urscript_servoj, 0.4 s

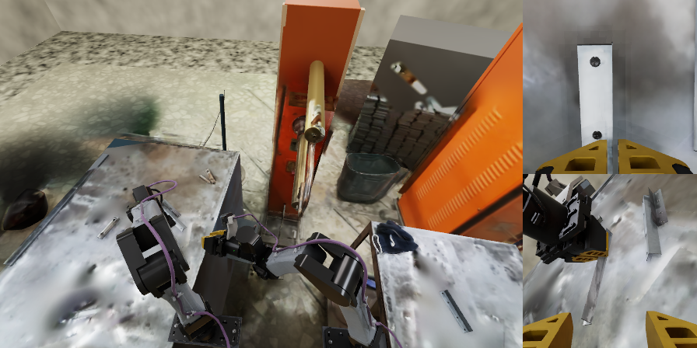R joints 60 120 58 50 -11 39, 248 264 100, 31 93 -21, 67 -37 -65, 39. L joints 38 100 64 -40 -3 -11, 273 454 44, 14 19 -97, 76 -65 -1, 2. Camera -94 67 852, 65 4 -76, 9 -100 2
servoj([1.0400, 2.1005, 1.0124, 0.8749, -0.1970, 0.6790]) # right
rq_move(147) # right
servoj([0.6553, 1.7482, 1.1143, -0.7060, -0.0590, -0.1924]) # left
rq_move(251) # left

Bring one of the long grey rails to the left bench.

servoj([1.0389, 2.1029, 1.0082, 0.8847, -0.1997, 0.6761]) # right
rq_move(148) # right
servoj([0.6592, 1.7526, 1.0979, -0.6858, -0.0538, -0.1936]) # left
rq_move(255) # left
